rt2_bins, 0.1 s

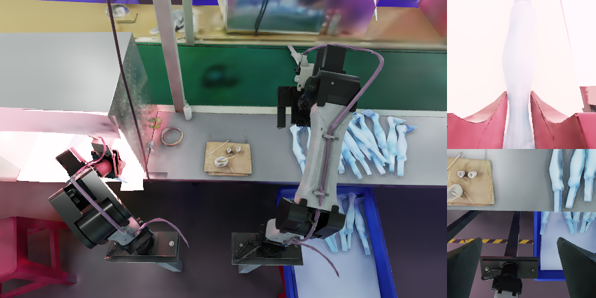R 276 -243 296, 47 2 -88, 2 -100 -1, 87. L 273 327 26, 79 -20 -58, -18 -98 9, 25. Camera -128 -36 885, 48 -1 -88, 2 -100 2

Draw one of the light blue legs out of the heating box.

0 128 128 128 128 128 128 0 108 131 134 129 137 137 255
